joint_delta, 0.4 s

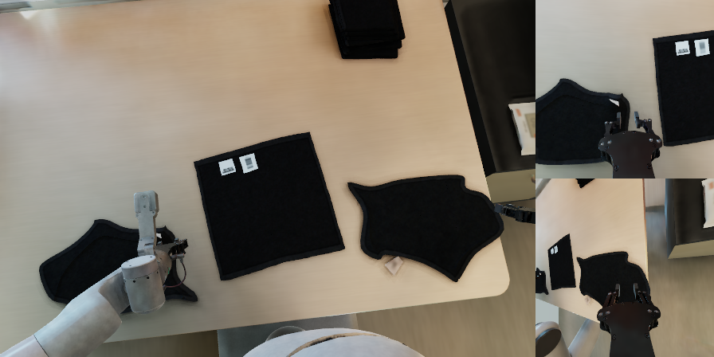R joints -66 70 41 -84 76 39 40, 297 -499 99, 45 42 -79, 1 -88 -47, 32. L joints -18 74 60 -127 -108 18 58, 297 274 51, 37 4 -93, 10 -99 0, 32. Camera 170 56 1032, 26 -3 -97, -10 -100 0

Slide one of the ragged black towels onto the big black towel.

R500500500500500500500499 L512485513529527490479501
